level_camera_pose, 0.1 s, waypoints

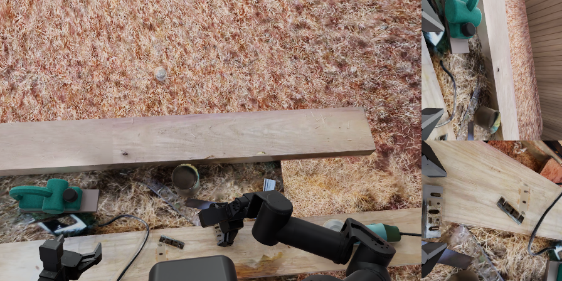R -11 1187 232, -48 86 -16, -31 1 95, 96. L -387 1066 184, 16 57 81, 98 -1 -19, 107. Camera 1264, -2 91 42, 100 2 0
R497797308452586484469501595096 L403766296516557581598499481107

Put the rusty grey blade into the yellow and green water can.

R498791310459587471444501583096
